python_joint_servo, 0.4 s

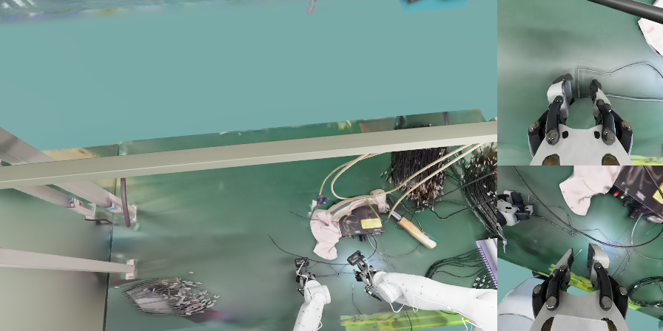R joints -127 80 118 -119 71 22 6, 389 -94 201, 34 15 -93, 40 -92 0, 25. L joints 73 -76 -55 -96 75 35 -69, 414 133 22, 42 0 -91, 1 -100 0, 30. Camera 427 423 1628, 37 -6 -93, -17 -99 0
right.servo_j([-2.218, 1.397, 2.053, -2.078, 1.231, 0.383, 0.105])
right.gripper.move(0.025)
left.servo_j([1.273, -1.332, -0.959, -1.668, 1.301, 0.611, -1.213])
left.gripper.move(0.030)

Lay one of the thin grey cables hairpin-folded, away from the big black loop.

right.gripper.move(0.026)
left.servo_j([1.276, -1.333, -0.964, -1.649, 1.289, 0.598, -1.192])
